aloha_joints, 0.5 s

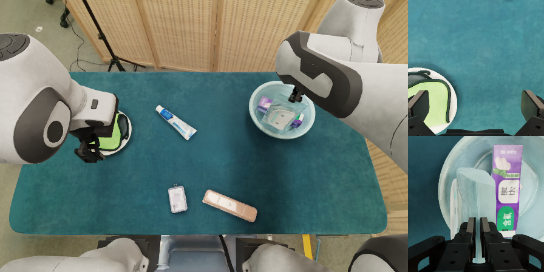R joints -29 -3 24 -129 2 126 -117, 511 -296 251, -1 0 -100, 91 -42 -1, 5. L joints 0 -40 0 -154 0 112 44, 323 249 301, -3 0 -100, -100 -2 3, 85. Camera 128 -23 853, 37 1 -93, 4 -100 0
[0.004, -0.698, -0.006, -2.692, -0.005, 1.960, 0.771, 1.00, -0.511, -0.050, 0.419, -2.246, 0.030, 2.193, -2.038, 0.06]

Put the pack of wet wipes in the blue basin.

[0.004, -0.698, -0.006, -2.692, -0.005, 1.960, 0.771, 1.00, -0.520, 0.187, 0.411, -2.005, -0.061, 2.103, -2.009, 0.00]
